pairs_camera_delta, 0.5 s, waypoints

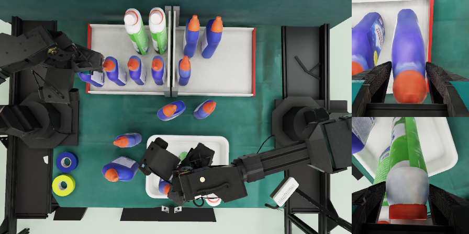R 46 144 624, 10 8 99, 53 -85 2, 45. L -269 -142 655, -5 5 100, -100 -7 -5, 38. Camera 854, 2 -3 -100

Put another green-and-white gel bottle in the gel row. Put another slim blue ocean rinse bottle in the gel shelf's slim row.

R: position x=-1 y=+0 z=-7 rotation rx=-0.4 ry=-1.1 rz=-0.1 grip=-45 | L: position x=-1 y=-11 z=+1 rotation rx=+0.6 ry=+1.0 rz=-2.1 grip=-38
